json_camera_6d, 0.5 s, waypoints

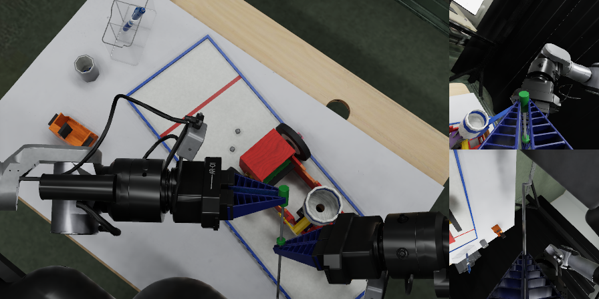R 82 148 934, -85 15 50, -36 53 -77, 4. L 74 64 877, 100 0 -5, -3 57 -82, 13. Camera 1197, 0 -24 -97
{"right": {"position": [0.082, 0.148, 0.934], "rotation": [0.386, 0.833, 0.397, -0.358, 0.532, -0.768], "gripper": 0.004}, "left": {"position": [0.074, 0.064, 0.877], "rotation": [-0.029, -0.821, -0.570, -0.035, 0.570, -0.821], "gripper": 0.013}}

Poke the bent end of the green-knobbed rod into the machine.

{"right": {"position": [0.083, 0.147, 0.934], "rotation": [0.382, 0.834, 0.397, -0.359, 0.531, -0.768], "gripper": 0.000}, "left": {"position": [0.075, 0.064, 0.877], "rotation": [-0.030, -0.821, -0.570, -0.034, 0.571, -0.820], "gripper": 0.030}}
